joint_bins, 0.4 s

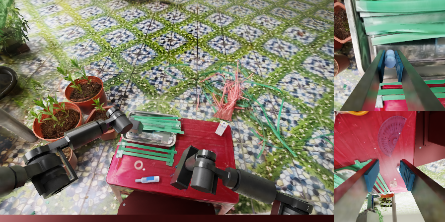R joints 121 -97 20 82 25 -83 7, 253 -42 93, 11 24 -96, -91 42 0, 37. L joints -121 -99 143 -43 -11 57 -36, 490 185 37, 26 -6 -96, -21 -98 0, 17. Torso joints 16. Base. Camera 60 -1 815, 59 0 -81, 0 -100 0

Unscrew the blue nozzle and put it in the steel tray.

128 128 128 128 128 128 128 123 127 126 128 137 128 122 129 39 128 128 128 128
